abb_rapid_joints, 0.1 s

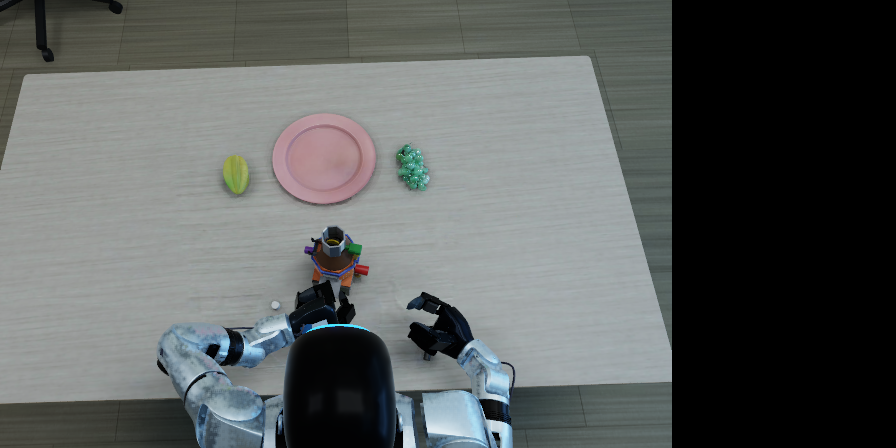R joints 5 -25 -14 -6 46 31 34, 188 -135 153, 28 64 72, 90 8 -42, 35, tips -52 61 120, -51 103 127, -62 41 42. L joints -61 45 -109 1 88 49 29, 253 20 87, 81 -19 -55, -21 -98 1, 43, tips 8 61 134, 9 110 131, 45 43 58. Camera -10 0 1082, 38 0 -92, -4 -100 -1
T_ROB_R: MoveAbsJ [5.4,-24.7,-14.1,-6.4,45.9,30.7,33.6], vmax, fine, tool0;
T_ROB_R: g_MoveTo 34.8;
T_ROB_R: Set_thumb [-52.1,61.2,119.7];
T_ROB_R: Set_index [-51.2,102.6,127.1];
T_ROB_R: Set_middle [-62.2,40.8,41.9];
T_ROB_L: MoveAbsJ [-61.4,45.1,-108.8,1.2,88.0,48.7,28.5], vmax, fine, tool0;
T_ROB_L: g_MoveTo 43.1;
T_ROB_L: Set_thumb [7.7,60.9,133.6];
T_ROB_L: Set_index [8.6,109.6,130.6];
T_ROB_L: Set_middle [45.5,42.9,58.2];

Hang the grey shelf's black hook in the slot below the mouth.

T_ROB_R: g_MoveTo 41.8;
T_ROB_R: Set_thumb [-52.0,61.7,119.7];
T_ROB_R: Set_index [-51.0,101.8,127.0];
T_ROB_L: MoveAbsJ [-62.7,45.7,-108.9,-0.4,86.6,46.6,27.3], vmax, fine, tool0;
T_ROB_L: g_MoveTo 0.0;
T_ROB_L: Set_index [8.7,109.7,130.6];
T_ROB_L: Set_middle [45.4,42.9,58.2];
